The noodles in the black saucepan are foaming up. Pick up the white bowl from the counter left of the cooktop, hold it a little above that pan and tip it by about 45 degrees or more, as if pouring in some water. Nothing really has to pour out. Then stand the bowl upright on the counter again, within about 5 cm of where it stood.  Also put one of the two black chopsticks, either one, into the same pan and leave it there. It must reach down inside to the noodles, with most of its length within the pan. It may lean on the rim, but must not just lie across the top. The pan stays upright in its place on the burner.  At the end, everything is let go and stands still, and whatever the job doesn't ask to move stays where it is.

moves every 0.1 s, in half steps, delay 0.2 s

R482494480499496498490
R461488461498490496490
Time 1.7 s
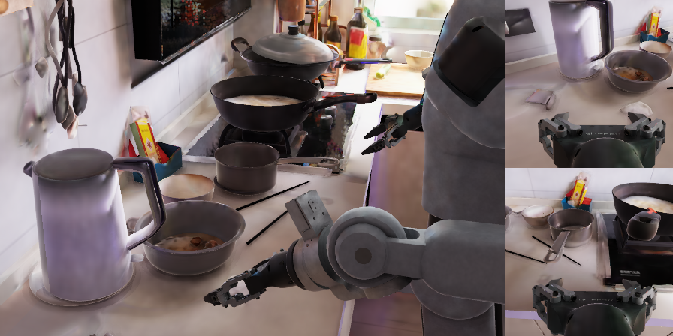C524 R566639599420558519522499598102e693598526 L489637448440557556568500573102e620589378

R431474435496482497477e501504568
R417468424496480497482e494512594
R403464422498476496476
R395464433496474495484
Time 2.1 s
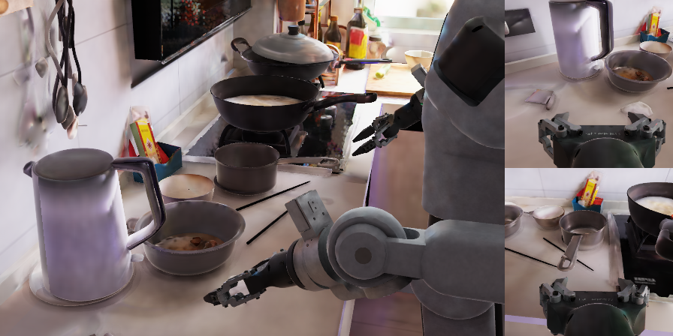C524 R558637590421560512515501599084e692597537 L489637448440557556568500573102e620589378

R395476446498470490483e436394790
R391478466500470491490e386414745
R387476490500472491490
R383472505501474493495
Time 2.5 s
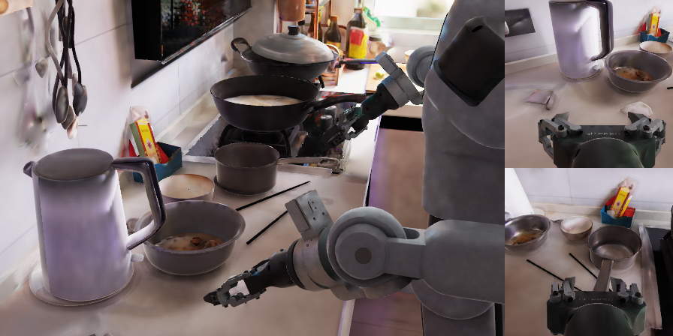C524 R536630578422563495499506600060e685585581 L489637448440557556568500573102e620589378

R380470517501476493494e348446619
R370468515498474492500e337436604
R355468520498472492494e319426595
R336466527498470490500e296408588
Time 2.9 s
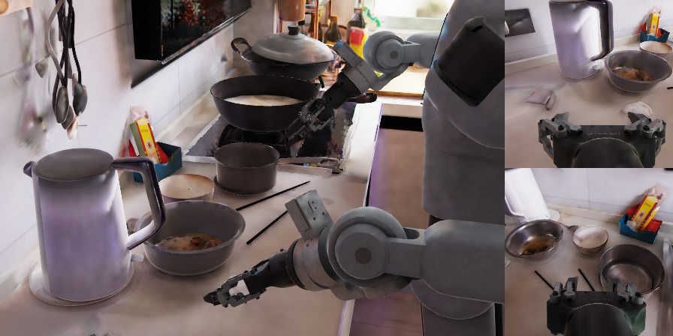C524 R517626575426565482483508598052e661577607 L489637448440557556568500573102e620589378

R318476531499468489495e278420573
R304486536501466488500e264428553
R304510540504470489495e264442530
R318534542506476493500e285456505
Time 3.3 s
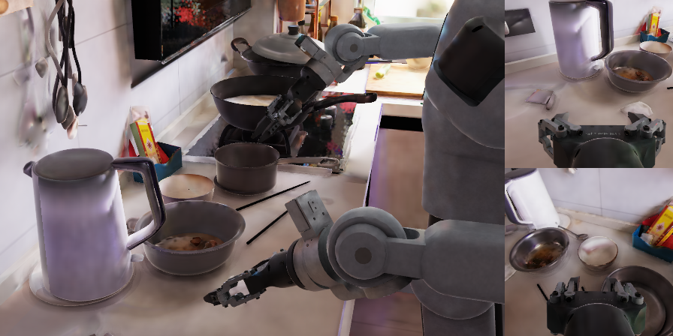C524 R498625573432566468469515594046e637572617 L489637448440557556568500573102e620589378

R362554535505486496500
R402578522499492494500
R428564512498494496500
R445548511501496497500
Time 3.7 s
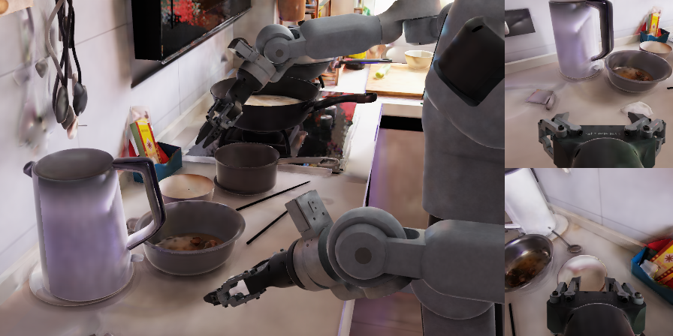C524 R468632578441569458455515588042e601567618 L489637448440557556568500573102e620589378

R471524509e461494488
R488508503e483490497
R498498505
hold
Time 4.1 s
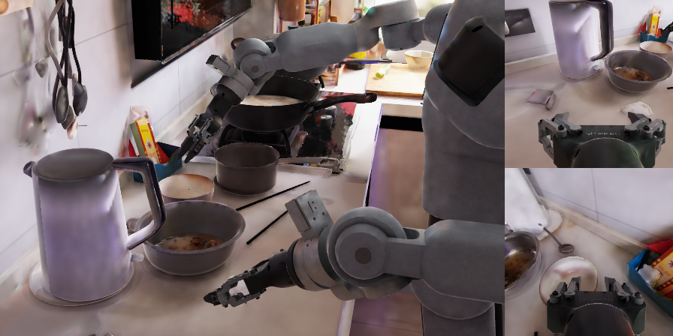C524 R459640579443570456453516587042e589568614 L489637448440557556568500573102e620589378

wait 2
R488522494500500500492
R480544490500500500492
R479560483499500498490
R480560485499500498494
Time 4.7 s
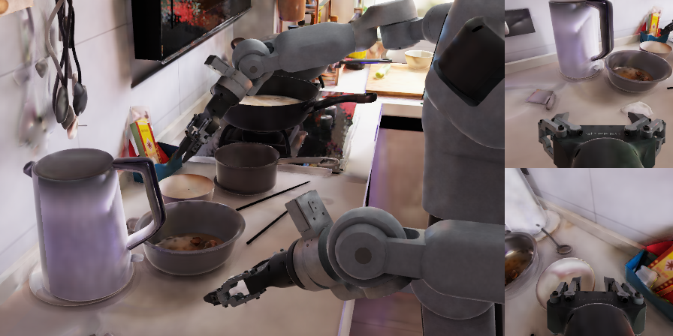C524 R457641579443569456453516587038e587568613 L489637448440557556568500573102e620589378

R483552488499500498494
R487546486
R492526493500500500470
R498512496500500500471
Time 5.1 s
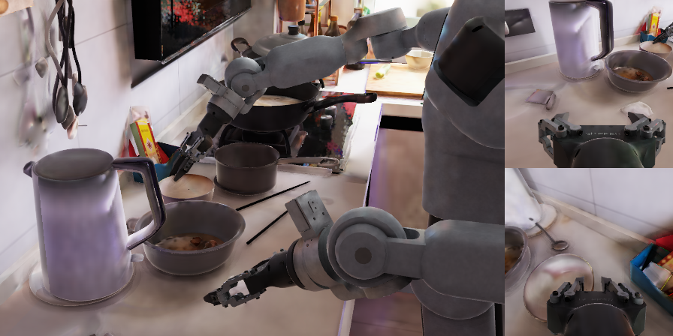C524 R453652576443570456453517587029e582573609 L489637448440557556568500573102e620589378

R501504502502500499482
R502502499500500500494e498492501
R502502499500500500494
R502502499502500499494
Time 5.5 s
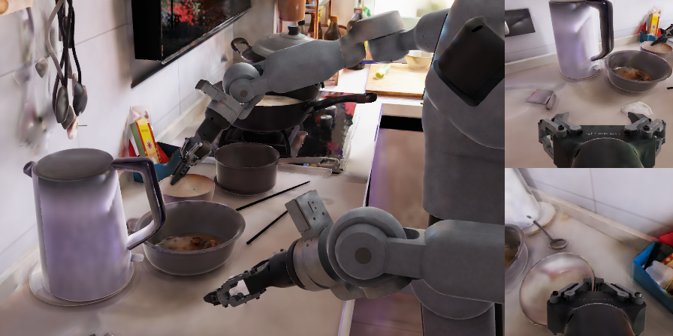C524 R452654575443569456453517587006e580574608 L489637448440557556568500573102e620589378

hold
hold
hold
hold
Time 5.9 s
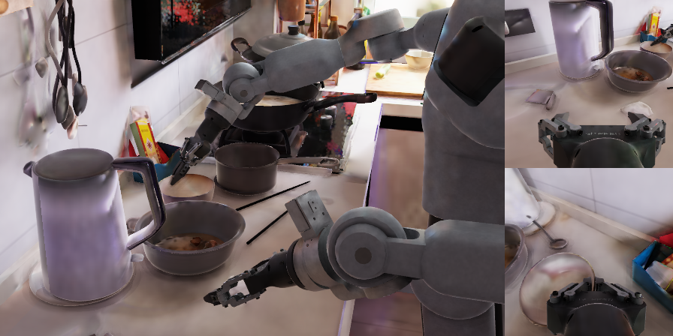C524 R452654575443570456453516587006e580573608 L489637448440557556568500573102e620589378

R501474502
R501446502
R494410501
R489392496
R488424494
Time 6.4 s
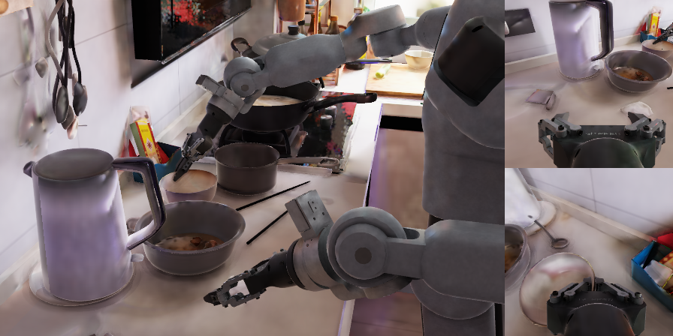C524 R454650576445571457454517587006e581571610 L489637448440557556568500573102e620589378

R491464495
R496490497
R495492498
R495492498
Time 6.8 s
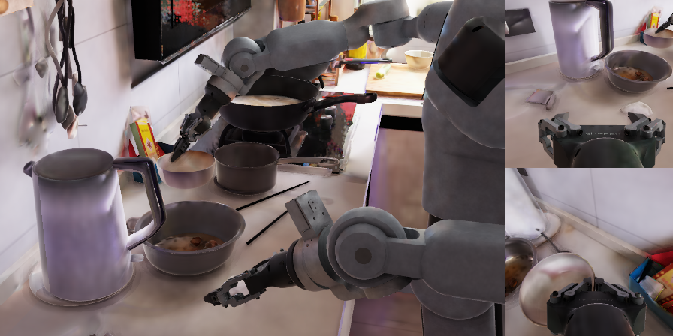C524 R453639576444571457453516587006e582566611 L489637448440557556568500573102e620589378

R495492498
R496492497
R496492497
R497492499
R497496499
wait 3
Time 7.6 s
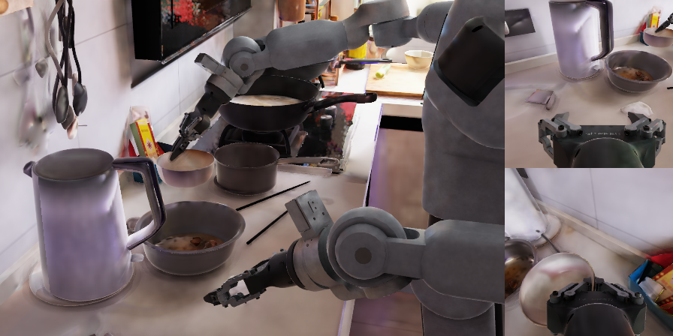C524 R452638575443570457453516587006e583566612 L489637448440557556568500573102e620589378

R509480520
R519460540500502500494
R533434569500506500494
R540420580
R544412588500504500494e550442527
R544416592503506501494e549440523
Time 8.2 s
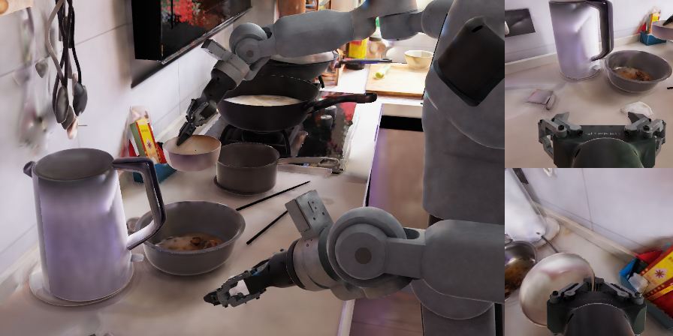C524 R457629584443570457455517587006e588561615 L489637448440557556568500573102e620589378

R548426597502506499494
R551434598499506498494
R552442608502508499494
R555450616502510499494
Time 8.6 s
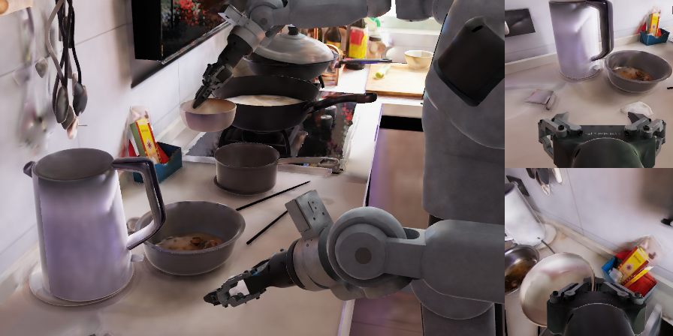C524 R466612601442569458457517588006e598551619 L489637448440557556568500573102e620589378

R558460617500510500494
R559468618500510500494
R560482622502512499494
R561488624502512499494
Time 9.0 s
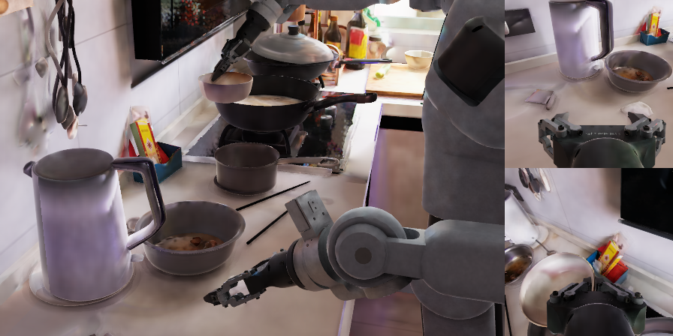C524 R476602621439569461461517590006e606546621 L489637448440557556568500573102e620589378

R563500623501512497494
R562508626499514498494
R562512626499514498494
R565516626501512497494
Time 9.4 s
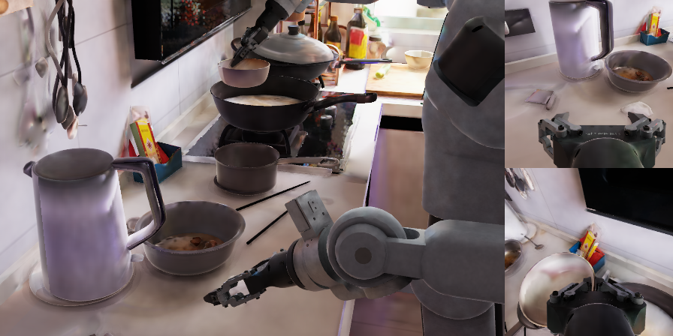C524 R488599644437569465466516593006e609545621 L489637448440557556568500573102e620589378

R560512616507510501494
R555506611515510504494
R536496567527502509494
R515488526536496514494
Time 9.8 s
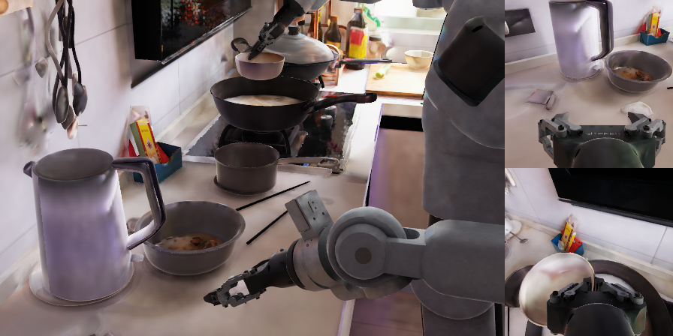C524 R499600667434569471472513595006e608545621 L489637448440557556568500573102e620589378

R500480491538488515494
R496476482541488516494
R498476486541488516494e581512499
R502478486539488517494e573516496
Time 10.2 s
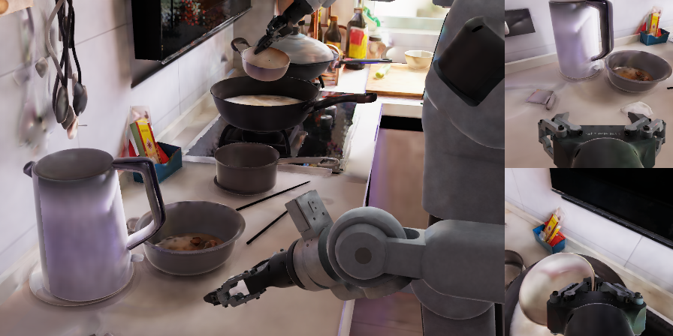C524 R502598674428568488470485594006e621545622 L489637448440557556568500573102e620589378

R499482485539490517494
R503488483541490516494
R502490481541488516494
R505492482538490515494
